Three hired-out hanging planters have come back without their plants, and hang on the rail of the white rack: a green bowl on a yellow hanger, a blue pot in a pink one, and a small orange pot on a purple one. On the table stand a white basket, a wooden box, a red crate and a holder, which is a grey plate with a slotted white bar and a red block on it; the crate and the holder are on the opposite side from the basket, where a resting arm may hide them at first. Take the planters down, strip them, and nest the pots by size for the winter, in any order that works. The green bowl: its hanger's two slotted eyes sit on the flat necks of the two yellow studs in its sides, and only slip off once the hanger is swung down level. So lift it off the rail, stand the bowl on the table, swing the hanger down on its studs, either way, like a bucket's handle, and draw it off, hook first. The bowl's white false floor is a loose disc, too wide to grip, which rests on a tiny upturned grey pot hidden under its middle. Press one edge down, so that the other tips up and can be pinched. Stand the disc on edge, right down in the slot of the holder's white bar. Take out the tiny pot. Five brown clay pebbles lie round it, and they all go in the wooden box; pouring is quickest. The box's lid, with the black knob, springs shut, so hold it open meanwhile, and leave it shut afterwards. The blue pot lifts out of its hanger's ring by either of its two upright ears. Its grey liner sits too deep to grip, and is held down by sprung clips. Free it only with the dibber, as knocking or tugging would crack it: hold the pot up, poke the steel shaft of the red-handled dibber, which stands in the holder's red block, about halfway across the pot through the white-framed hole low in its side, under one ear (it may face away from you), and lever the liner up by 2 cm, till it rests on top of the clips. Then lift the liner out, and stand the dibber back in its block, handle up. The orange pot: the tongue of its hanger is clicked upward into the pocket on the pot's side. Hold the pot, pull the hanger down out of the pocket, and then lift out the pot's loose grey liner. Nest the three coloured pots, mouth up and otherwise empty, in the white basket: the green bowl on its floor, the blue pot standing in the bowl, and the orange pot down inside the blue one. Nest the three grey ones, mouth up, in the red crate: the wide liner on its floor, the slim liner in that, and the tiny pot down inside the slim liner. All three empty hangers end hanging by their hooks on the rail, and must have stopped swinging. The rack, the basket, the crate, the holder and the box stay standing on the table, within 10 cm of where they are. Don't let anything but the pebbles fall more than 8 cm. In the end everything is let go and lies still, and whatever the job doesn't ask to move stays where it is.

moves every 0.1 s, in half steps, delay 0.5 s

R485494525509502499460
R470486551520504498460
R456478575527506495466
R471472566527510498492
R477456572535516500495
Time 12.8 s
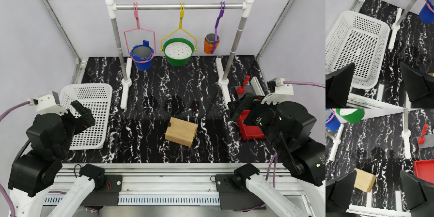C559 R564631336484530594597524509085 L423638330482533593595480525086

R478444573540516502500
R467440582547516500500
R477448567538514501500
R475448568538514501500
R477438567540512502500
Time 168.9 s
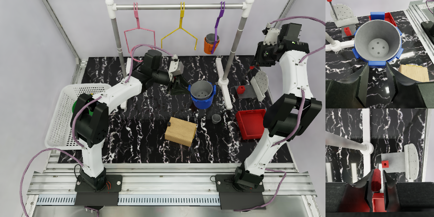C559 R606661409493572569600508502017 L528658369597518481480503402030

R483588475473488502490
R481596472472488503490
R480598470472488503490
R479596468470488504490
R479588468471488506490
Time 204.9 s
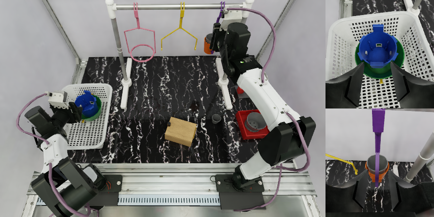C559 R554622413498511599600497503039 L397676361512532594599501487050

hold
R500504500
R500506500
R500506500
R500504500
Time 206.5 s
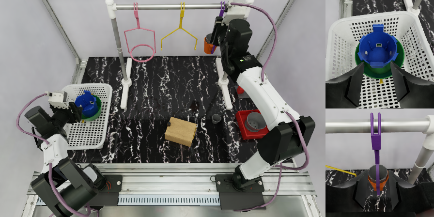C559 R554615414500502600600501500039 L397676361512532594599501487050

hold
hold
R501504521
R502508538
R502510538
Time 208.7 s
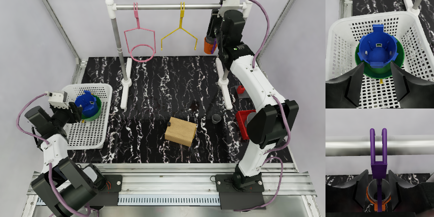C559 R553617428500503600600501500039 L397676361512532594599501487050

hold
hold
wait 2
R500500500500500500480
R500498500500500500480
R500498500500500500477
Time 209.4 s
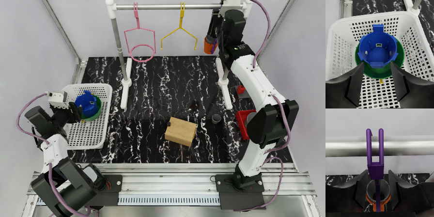C559 R553617428500503600600501500039 L397676361512532594599501487050

R500498500500500500491
R500498500500500500491
hold
hold
hold
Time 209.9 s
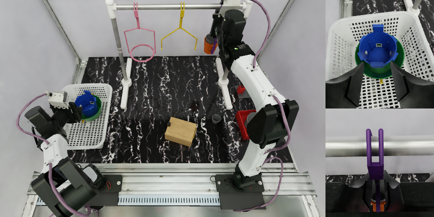C559 R553616428500503600600501500018 L397676361512532594599501487050

R498498501500500500490
R498498501500500500490
R498484497500500500492
R499472494500500500492
R498460489500500500492
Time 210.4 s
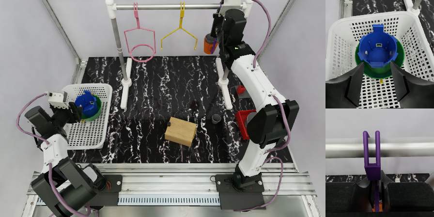C559 R553616428500503600600501500009 L397676361512532594599501487050

R498450485
R500450477
R500452472
R502466471
R501466469
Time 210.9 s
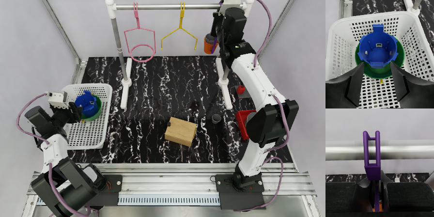C559 R553615428500505600600500500009 L397676361512532594599501487050

R498458466508500502492
R499450463511500503492
R498446462511500503492
R498446462511500503492
R499448463511500503492
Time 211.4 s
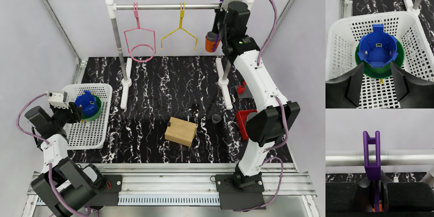C559 R554612427500508600600500500009 L397676361512532594599501487050

R501452467511500503492
R501452469511500503492
R501454469511500503492
R501454469511500503492
R500456472511500503492
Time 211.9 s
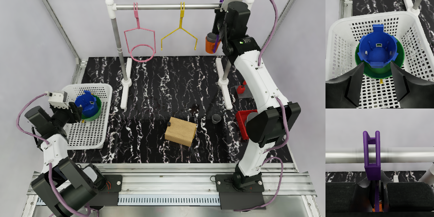C559 R554612426500508600600499500009 L397676361512532594599501487050

R500466481509500504492
R501484495505502501492
R501504506
R501516513
R498516513
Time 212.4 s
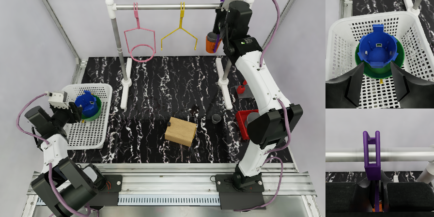C559 R554608422499506600600500501009 L397676361512532594599501487050

R497512511
R497510511
R497514511
R499516510
R498514508
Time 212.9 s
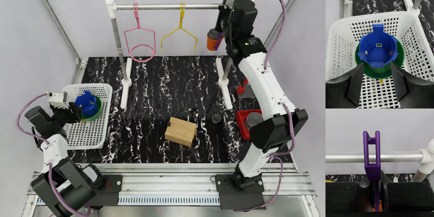C559 R554604420499503600600501500009 L397676361512532594599501487050

R499508505
hold
hold
R501496497
R501496497
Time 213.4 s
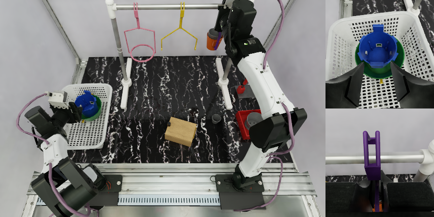C559 R554605422500503600600501500009 L397676361512532594599501487050

R501496497
R501496497
R501496497
R501496483 L530494503500512500535
R501496467 L560488507499522498535
R502496452 L587482509498530497526
R495492440503494501492 L598474509499534498500
R490478436508490502492 L598468509501536497500
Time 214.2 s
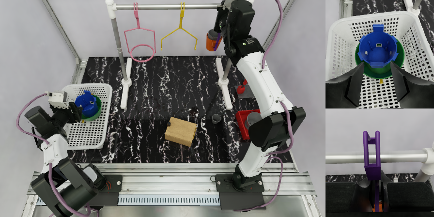C559 R554606422500503600600501500009 L397676361512532594599501487050

R486478436512486505492 L597470507501536497500
R471494443512476505492 L598474505500536496500
R457512451509468504492 L600472504499538494500
R445526458509462504492 L602470503499538494500
R439528460509460504492 L600468504499538494500
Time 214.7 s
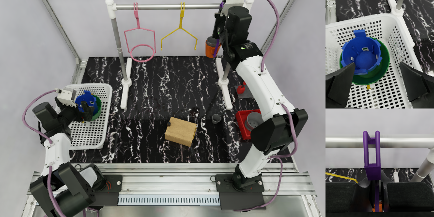C559 R553612417499509600600499501009 L411674363527533590596500472085

R436528459509458504492 L600474504497538495500
R435520457512456505492 L600480504496536493500
R436514454513456506492 L600482504495536491500
R435514453515454505492 L599478502495536491500
R435516453515456505492 L595476504496536493500
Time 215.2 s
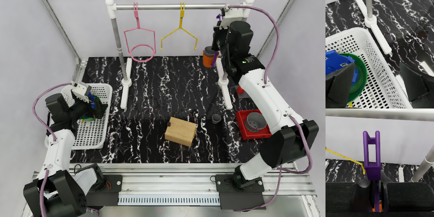C559 R548621409486510598599500514009 L429670365547533582587500451085

R435518453513454506492 L595482507498536492500
R433522454512452505492 L596490508497538490500
R439516455512454505492 L588496508498536489500
R439516455514454504492 L586500516503536489500
R437520456514452504492 L587500521508538486500
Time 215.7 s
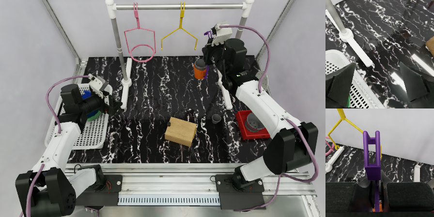C559 R538634404464511593593502536009 L448667368565533569573498432085

R442518460512456505492 L579500523511536487500
R445522465509456504492 L575508525513536483500
R445530470509456504492 L572514527516536484500
R447542473505456501492 L571514530518536483500
R452550475503456501492 L568524532518536480500
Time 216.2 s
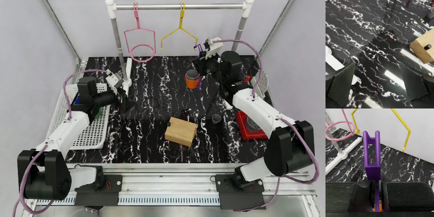C559 R529644398444510582582503556009 L464670370579534552557492418085

R455544475503456501492 L566524533520536479500
R458538476505456501492 L563528532522538478500
R469526479505466501492 L548508523519530482500
R473526481504466500492 L549506520521530481500
R476524484504466500492 L550508522521532481500
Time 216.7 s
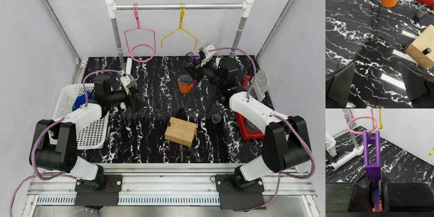C559 R521649394428506569569503572009 L476679375588529538542490410085

R473528486504462500492 L558526528521536481500
R481520491503468501492 L545524517514530485500
R483510494505468501492 L544526511512530486500
R481500495508466502492 L546522515514532485500
R479500496511462503492 L555532526517534481500
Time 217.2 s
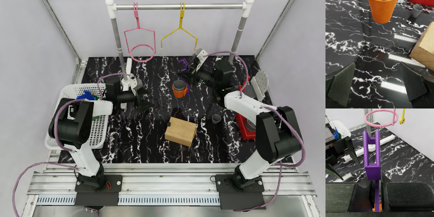C559 R513656391414505551551503586009 L486689381596517524525494403085

R484502496508470502492 L542530512510528485500
R483516491505466501492 L525514495504520491500
R481522491505462501492 L508486486504514495500
R481528495505462501492 L503470494507508496500
R483536494504464502492 L501476495505506497500
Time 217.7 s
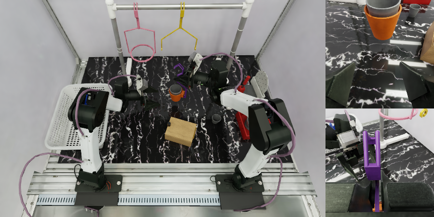C559 R509661390407505535536503593009 L495698388599508509509499400085

R492526491503474501492 L501478495505506497500
R497520490504480502492 L501480495503504498500
R500514493505484501492 L501482497
R500516496505486501492 L500486500
R501516497503490501492 L501486502
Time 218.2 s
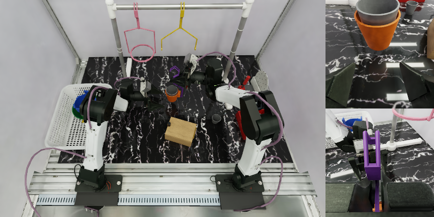C559 R504668390402504518518503598009 L498703388600505503503499400085

R503514498500492500492 L501492502
R504512500500494500492
R503516498
R504522500
R505526497
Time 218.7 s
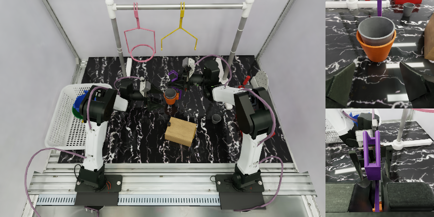C559 R503672389401503510510501599009 L498701387600504501501501400085

R505522497
R506516494
R506514494
R506514494497494499492
R506514494495496499492
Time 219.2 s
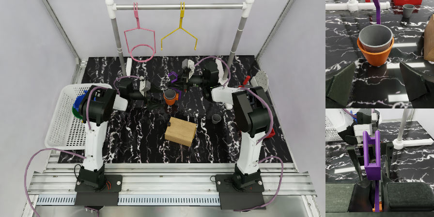C559 R503674389401503510510500600009 L498700387600504501501501400085

R506514494495496499492
R506512494495496499492
R507510496
R505510497
R503508498
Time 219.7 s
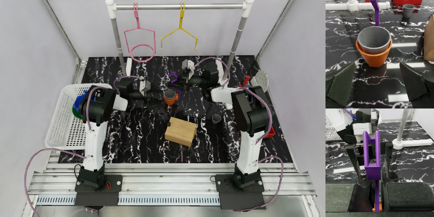C559 R503675389400502509509499600009 L498700387600504501501501400085

R501506497
R499504498
hold
hold
hold
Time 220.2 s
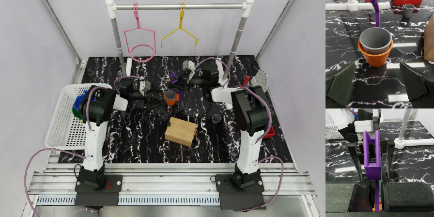C559 R504675389400503507507500600009 L498700387600504501501501400085

hold
hold
hold
L516508500
L535516500
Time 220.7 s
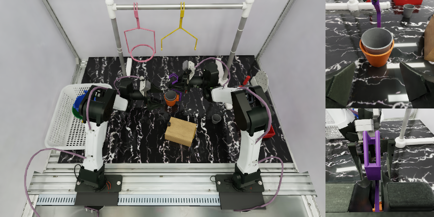C559 R504676388400503507507501600009 L498700388600504501501501400085

L535516500
L538518501
L530524503
L526524505
L519522505
L518522503
L514520504
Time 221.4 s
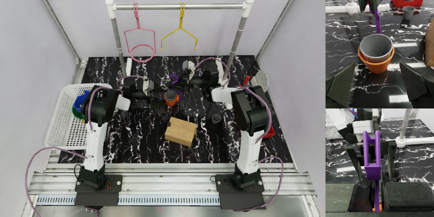C559 R504676388400503507507501600009 L504699387600504500500502400085

L516520504
L517520501
L517520501
L517522501
L511522503
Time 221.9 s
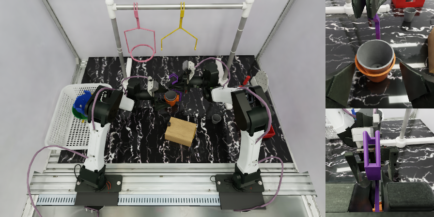C559 R504676388400503507507501600009 L508700388600504500500502400085

L504522502
L499522503
L498520501
L498520501
L498520501
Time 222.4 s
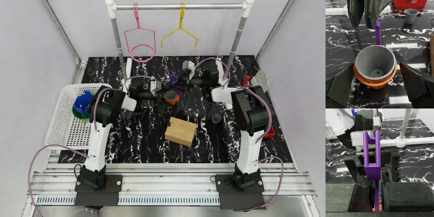C559 R504676388400503507507501600009 L511700388600504501500502400085

L498518501
L498510501
hold
L499494503
L499494503
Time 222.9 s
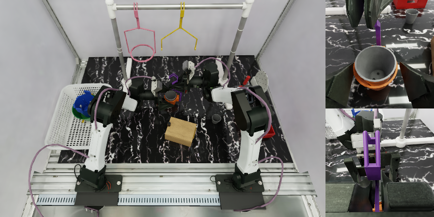C559 R504676388400503507507501600009 L512702388600504501501501400085

L499496503
hold
hold
hold
L498500501500500500460
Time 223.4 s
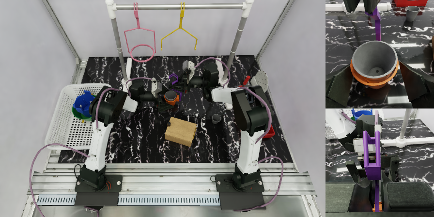C559 R504676388400503507507501600009 L512703387600504501501501400085

L498500501500500500460
L498500501500500500466
L497500499500502500475
L499500498500502500475
L499500498500502500475
hold
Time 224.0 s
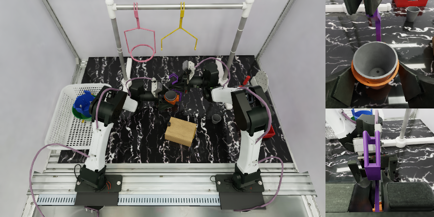C559 R504676388400503507507501600009 L512703388600504501501501400066

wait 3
R500504500 L501506497
R500510500 L501510497
R500516500 L501516497
R500520500 L499520498
R500524500 L499520498
R500530500 L499518498
R502534499 L498518497
R501538497 L498518497
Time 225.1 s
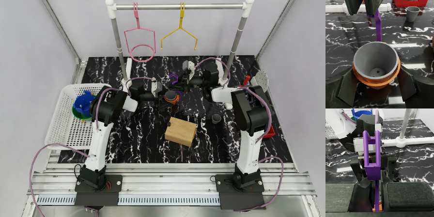C559 R504676388400503507507501600009 L512703388600504500500501400066

R501544497 L498518497
R501548497 L500518496
R502550499 L500518496
R502540499 L500518496
R502530499 L498518497
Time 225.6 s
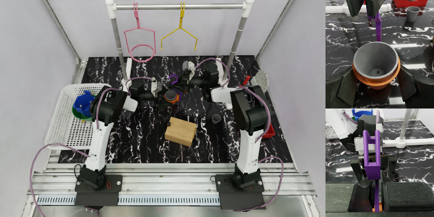C559 R503677389400502507507500600009 L512703388600503500500502400066

R502526499 L499518498494498501490
R502522499 L498518497494498501490
R502518499 L498518497494498501490
R501516497 L498518497492498502490
R501516497 L498518497490498503490
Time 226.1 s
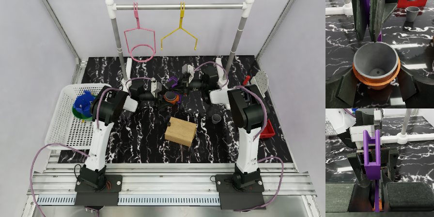C559 R504683388400503506506502600009 L512703388600503500499504400066

R502516496 L498518497490498503490
R503516498 L498518497490498503490
R502516499 L498518497490498503490
R501516497 L498518497490498503490
R501516497 L498518497490498503490
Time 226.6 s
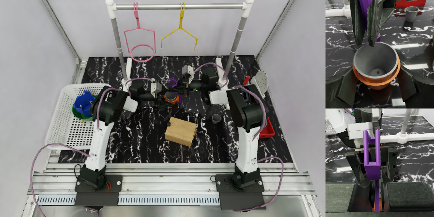C559 R503683389400503506506501600009 L512703388600502499499505400066

R502516499 L498518497490498503490
R502516499 L498518497490498503490
R502516499 L498518497490498503490
R511514498 L498518497490498503490
R520514498 L498518497490498503490
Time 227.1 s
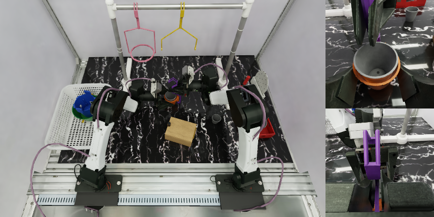C559 R504683388400502506506499600009 L512703388600502499499505400066

R528512497 L498518497490498503490
R536512497 L498518497490498503490
R544510500494502497492 L498518497490498503490
R551510500491504496492 L498518497490498503490
R553482499489504497492 L498518497490498503490
R551454495486504496492 L498518497490498503490
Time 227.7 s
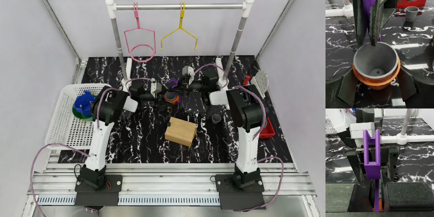C559 R504683388400501506506498600009 L512703388600502499499505400066

R550428503488514500492 L498514497490498503490
R549404508494522501492 L498508497490498503490
R545380517503534505492 L498508497490498503520
R545366529509544507492 L498508497490498503520
R535388524507536508492 L498508497490498503519
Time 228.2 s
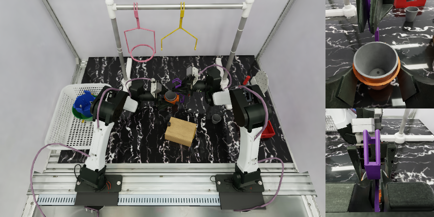C559 R510683389400502508508497600009 L512703388600502499499505400066

R538394529507540508492 L499496498
R543396533505544509492 L501480502
R536410525504536507492 L502476503506500499500
R541392529508540509492 L474474504508500498500
R543384530511544510492 L447472501508500498500
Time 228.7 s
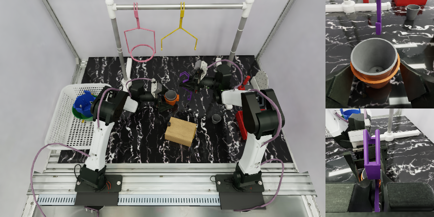C559 R518671392403502525525499597009 L511706388600504500500499400085

R538400524508538509492 L450470502508500498500
R542392524510542508492 L436462505510502497500
R549386527511546510492 L429460505511504496500
R540402520508538509492 L447464497510506497500
R544388523511542510492 L449460493508500509460
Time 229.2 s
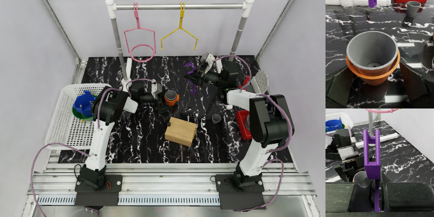C559 R523663397411501546545499589009 L510708386600506500501496400085

R545378525512546512492 L455456487507494524460
R537386520511538510492 L469458486506496522460
R541364522516542511492 L462464490505490527473
R541350522519544512492 L453488488499484533478
R531364514519534512492 L460510487492486530489
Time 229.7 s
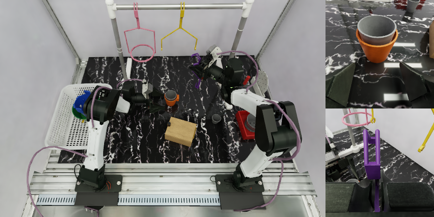C559 R530654403424499565565498576009 L497707388600506505505496400075

R536356514521540511492 L451500487494482534500
R541352515522544513492 L447490489496480537500
R533366508519536512492 L455490492497484530500
R538352510522540513492 L450484490498482532500
R546346510522544513492 L446486490495480535500
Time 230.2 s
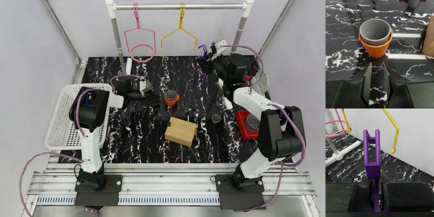C559 R537647408440500580580498560009 L493701386598520509510499400021

R537358504521536511492 L454492493496484528500
R540352504523540512492 L448484491496482533500
R545360506521544511492 L445480493497480534500
R553352511521552511492 L433474493497476541500
R556344516522556513492 L425464495498474543500
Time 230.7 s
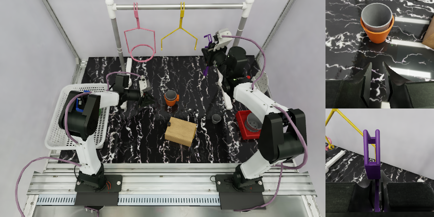C559 R543637414462497593593498538009 L485700383589541519521498402021

R546386510515544510492 L418458500499474545500
R533428501510528508492 L413456505500474547500
R521458492506516506492 L407454508499476545500
R512458488508508505492 L407454508499478542500
R505450488510504506492 L418458507500480535500
